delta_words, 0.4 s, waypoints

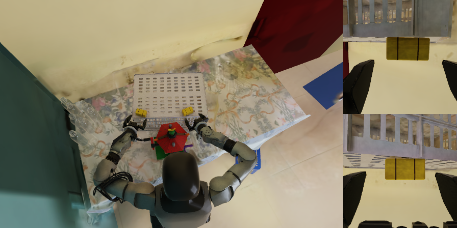R 116 966 442, -33 52 79, -93 -3 -37, 76. L -171 961 433, 23 40 88, -97 0 26, 76. Camera 1163, 0 90 43, 100 0 0

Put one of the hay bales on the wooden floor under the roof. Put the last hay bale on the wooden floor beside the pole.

R left 8 up 9 away 6 tipaway 3 ccw 1 tipleft 1 close 1 L left 1 tipaway 0 close 1
